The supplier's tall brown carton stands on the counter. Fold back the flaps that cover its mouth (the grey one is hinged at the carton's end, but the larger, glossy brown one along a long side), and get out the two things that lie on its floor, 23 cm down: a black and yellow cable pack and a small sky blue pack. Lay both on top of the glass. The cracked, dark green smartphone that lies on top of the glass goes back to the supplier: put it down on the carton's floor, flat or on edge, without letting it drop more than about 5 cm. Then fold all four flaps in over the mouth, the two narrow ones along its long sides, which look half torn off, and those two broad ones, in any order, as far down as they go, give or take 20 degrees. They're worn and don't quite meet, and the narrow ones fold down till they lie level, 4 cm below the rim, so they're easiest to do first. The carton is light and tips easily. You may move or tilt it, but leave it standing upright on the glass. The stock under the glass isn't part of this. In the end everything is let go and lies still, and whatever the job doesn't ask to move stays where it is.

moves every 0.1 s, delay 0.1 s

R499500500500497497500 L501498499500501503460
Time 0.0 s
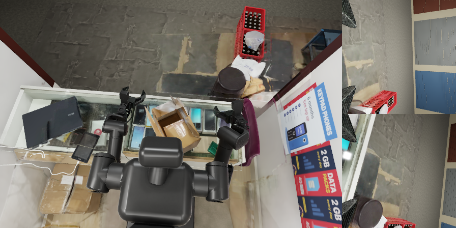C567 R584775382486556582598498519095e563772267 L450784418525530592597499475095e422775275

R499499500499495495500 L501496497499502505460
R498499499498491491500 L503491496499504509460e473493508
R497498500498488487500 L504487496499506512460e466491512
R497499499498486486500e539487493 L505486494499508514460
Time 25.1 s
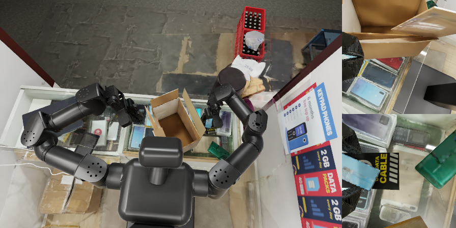C567 R568813360504599486401502484056e596716314 L464751344536593490412531465000e368703306

R499513499
R498513499
R498510499
R498509499
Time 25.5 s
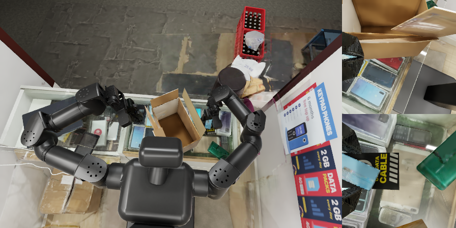C567 R568817359505599486401502484056e595718314 L464751344536593490412531465000e368703306

R498508500
R498507500e497497504
R498506500e497496504
R501505501
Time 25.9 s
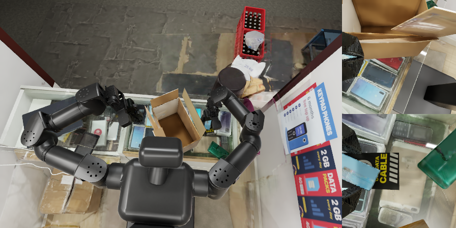C567 R568820359504599485401501484056e595718315 L464751344536593490412531465000e368703306

R499504501
R499502500
R499502499
R499502499
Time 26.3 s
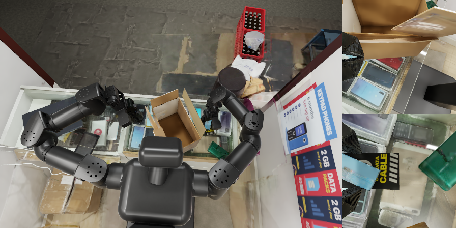C567 R568821360504599486401502484056e594718315 L464751344536593490412531465000e368703306

R499502499
R499502499
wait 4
R500500500500500500519
R500500500500500500519
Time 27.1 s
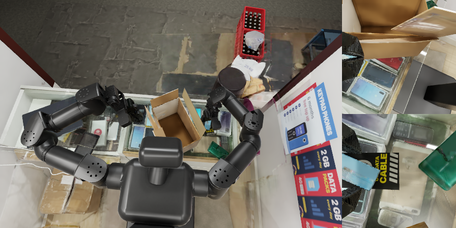C567 R568821359504599486401502484057e594718315 L464751344536593490412531465000e368703306

R500498500500505501515
R499496500501510501506
R502495500502514501500
R502494498501516502500
